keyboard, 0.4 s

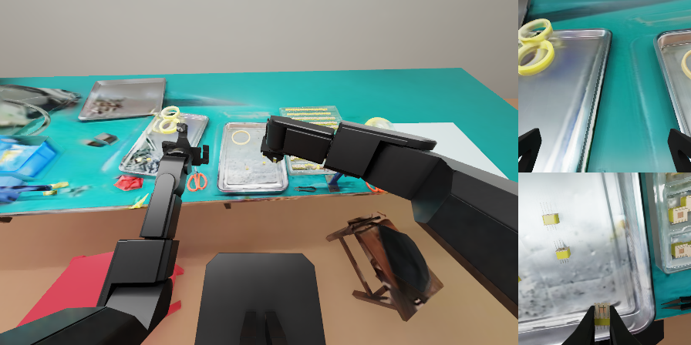R 67 506 358, 2 100 2, 98 -1 -18, 11. L -244 477 393, -9 52 85, 99 16 1, 99. Base. Camera 596, 1 86 51, 100 -2 0

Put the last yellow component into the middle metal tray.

R> a36 f18 s4 i1 q3 j1 x5 B 0 0 0.1
